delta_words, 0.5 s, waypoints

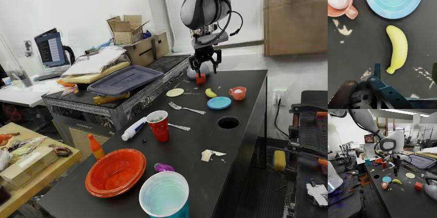R 126 322 854, 1 100 0, -100 1 -7, 67. Camera 433, -11 47 88, 97 23 0

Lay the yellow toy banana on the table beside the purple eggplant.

R left 5 down 78 away 3 tipleft 1 close 1
